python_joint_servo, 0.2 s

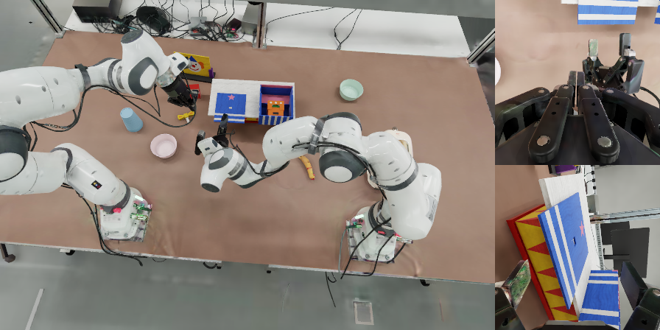R joints 67 48 16 -89 -96 98 56, 360 132 152, 97 -2 -25, 24 -17 95, 85. L joints -34 -27 -1 -150 -23 133 -21, 328 243 285, 0 -34 -94, 4 -94 34, 0. Camera -292 -4 1190, 40 2 -92, 8 -100 2
right.servo_j([1.170, 0.840, 0.273, -1.551, -1.673, 1.719, 0.977])
right.gripper.move(0.085)
left.servo_j([-0.591, -0.478, -0.022, -2.621, -0.400, 2.325, -0.375])
left.gripper.move(0.000)

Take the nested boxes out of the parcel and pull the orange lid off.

right.servo_j([1.010, 0.602, 0.342, -1.770, -1.557, 1.918, 1.068])
